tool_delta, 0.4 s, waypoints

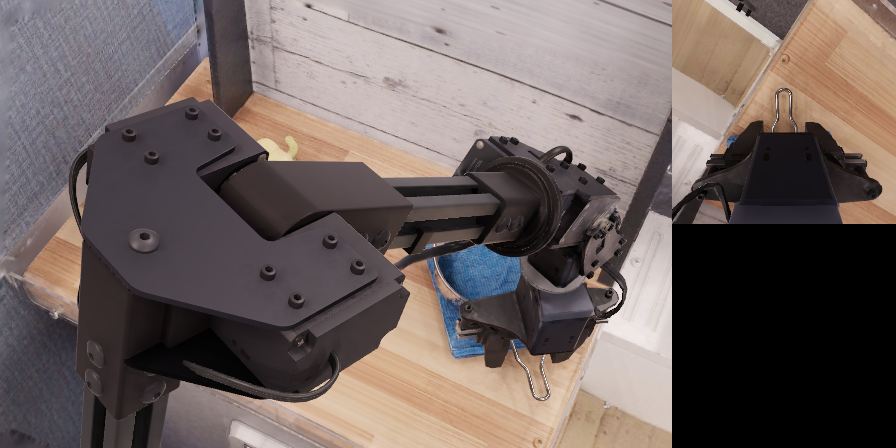R 130 556 293, -1 100 -1, -99 -1 -12, 35. Camera 586, 0 82 58, 100 0 0

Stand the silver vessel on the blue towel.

R498499461501500499501
